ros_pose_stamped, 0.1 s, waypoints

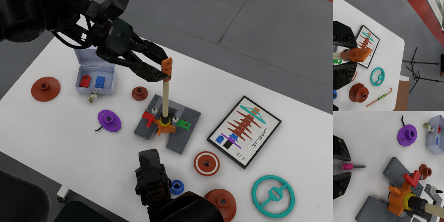R 384 -26 15, 50 45 -74, 67 -74 -1, 23. L 530 -2 322, 23 -78 -58, -96 -29 0, 24. Camera 157 -213 954, 40 22 -89, 49 -87 0
right_pose: {position: {x: 0.3841, y: -0.0257, z: 0.0152}, orientation: {x: -0.871, y: -0.334, z: -0.336, w: 0.132}}
right_gripper: {position: 0.0228}
left_pose: {position: {x: 0.5299, y: -0.0018, z: 0.3222}, orientation: {x: 0.712, y: -0.531, z: 0.369, w: 0.275}}
left_gripper: {position: 0.0240}

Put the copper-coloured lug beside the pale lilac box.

right_pose: {position: {x: 0.3754, y: -0.0306, z: 0.0302}, orientation: {x: -0.871, y: -0.335, z: -0.335, w: 0.131}}
right_gripper: {position: 0.0248}
left_pose: {position: {x: 0.5299, y: -0.0018, z: 0.3362}, orientation: {x: 0.709, y: -0.533, z: 0.372, w: 0.275}}
left_gripper: {position: 0.0112}
